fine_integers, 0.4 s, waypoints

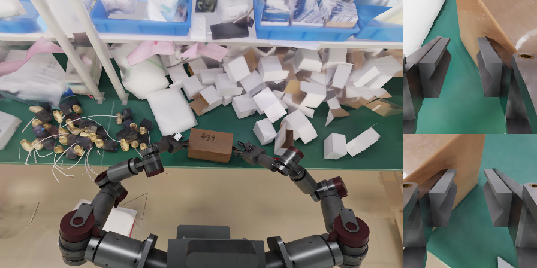R 486 -145 117, 58 37 -73, 55 -83 1, 25. L 513 128 120, 49 -35 -80, -60 -80 -1, 24. Camera 13 55 1274, 42 -1 -91, 2 -100 2
48622,-14483,11715,-26250,-7968,-10492,2452,51278,12832,11997,26656,-8911,9047,2374

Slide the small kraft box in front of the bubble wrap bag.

49012,-12205,11961,-25847,-8431,-10373,2548,50387,14780,12051,26876,-8390,9145,2559
